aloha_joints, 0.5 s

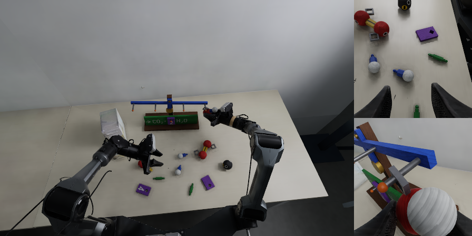R joints -14 124 -68 -79 -63 59, 494 -225 147, 63 75 -23, 68 -67 -31, 45. L joints -20 94 -56 -55 60 95, 241 45 183, -6 -71 -70, -99 -3 11, 43. Camera -87 -25 983, 56 -3 -83, -9 -100 -3
[-0.350, 1.637, -0.972, -0.962, 1.049, 1.662, 0.43, -0.248, 2.165, -1.194, -1.378, -1.096, 1.033, 0.45]

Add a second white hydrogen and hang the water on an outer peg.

[-0.350, 1.637, -0.972, -0.962, 1.049, 1.662, 0.44, -0.235, 2.205, -1.180, -1.331, -1.099, 0.968, 0.00]
